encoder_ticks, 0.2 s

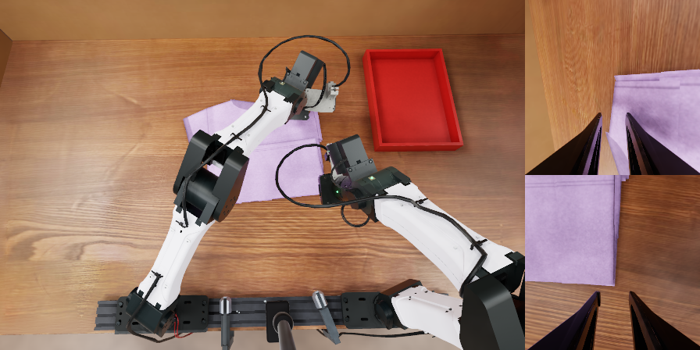R joints 22 83 42 -30 2 15, 272 -145 55, 30 8 -95, 12 -99 -5, 28. L joints -33 148 123 -31 -5 64, 529 -86 29, 51 -24 -83, -85 2 -53, 27. Camera 62 26 791, 31 -1 -95, -2 -100 0
2297,2992,2525,1707,2072,2221,28,1669,3732,3444,1694,1992,2772,27

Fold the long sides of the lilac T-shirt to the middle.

2204,3003,2645,1614,2017,2150,28,1677,3639,3426,1583,2006,2760,28
